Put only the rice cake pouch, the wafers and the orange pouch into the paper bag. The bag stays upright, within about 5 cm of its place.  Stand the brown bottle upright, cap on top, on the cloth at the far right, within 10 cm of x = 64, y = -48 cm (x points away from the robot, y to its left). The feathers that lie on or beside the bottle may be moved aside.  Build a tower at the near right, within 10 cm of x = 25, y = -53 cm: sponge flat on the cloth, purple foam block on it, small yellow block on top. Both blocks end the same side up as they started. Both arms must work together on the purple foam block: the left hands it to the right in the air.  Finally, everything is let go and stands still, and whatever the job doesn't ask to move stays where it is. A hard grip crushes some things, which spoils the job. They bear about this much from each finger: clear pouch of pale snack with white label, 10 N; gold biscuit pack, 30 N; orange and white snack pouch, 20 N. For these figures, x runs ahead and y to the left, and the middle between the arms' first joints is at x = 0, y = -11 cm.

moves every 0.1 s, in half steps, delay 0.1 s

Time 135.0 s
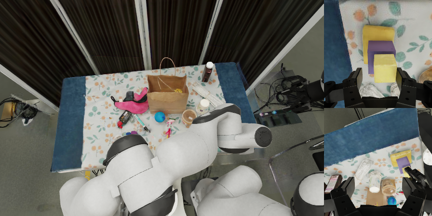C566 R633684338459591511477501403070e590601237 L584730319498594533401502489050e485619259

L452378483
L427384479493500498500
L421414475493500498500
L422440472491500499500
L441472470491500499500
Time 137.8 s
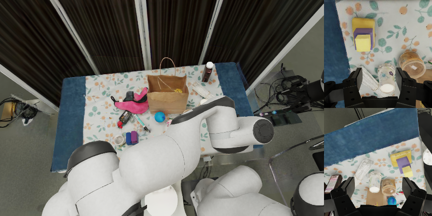C566 R633684338459591511477501403070e590601237 L571706316499595532401502489050e469605252

L503498503
L503498503
L503498503
L503498503
hold
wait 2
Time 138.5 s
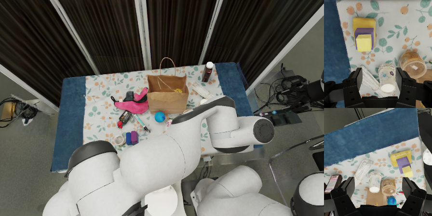C566 R633684338459591511477501403070e590601237 L572706316499595532401503489050e470605252

hold
hold
hold
hold
hold
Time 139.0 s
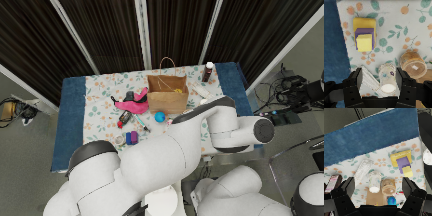C566 R633684338459591511477501403070e590601237 L572706316499595532401503489050e470605252

hold
hold
hold
hold
hold
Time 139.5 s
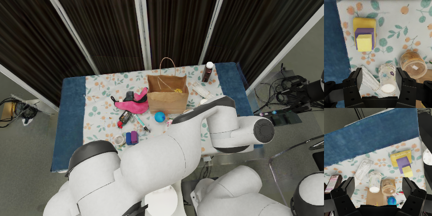C566 R633684338459591511477501403070e590601237 L572706316499595532401503489050e470605252

done
